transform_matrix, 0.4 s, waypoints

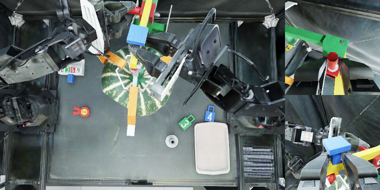R 138 11 489, 53 84 -10, 82 -54 -20, 18. L 245 29 417, 66 -69 -28, 35 -5 94, 17. Camera 0 -2 853, 9 0 -100, 1 -100 0
right matrix: 0.224 0.815 0.534 0.138 -0.024 -0.543 0.839 0.011 0.974 -0.201 -0.103 0.489; gripper: 0.018
left matrix: 0.663 0.346 0.664 0.245 0.719 -0.048 -0.693 0.029 -0.208 0.937 -0.281 0.417; gripper: 0.017

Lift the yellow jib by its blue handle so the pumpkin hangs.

right matrix: 0.208 0.824 0.528 0.135 -0.038 -0.532 0.846 0.008 0.977 -0.196 -0.079 0.502; gripper: 0.004
left matrix: 0.664 0.347 0.662 0.245 0.720 -0.060 -0.691 0.028 -0.200 0.936 -0.290 0.415; gripper: 0.002
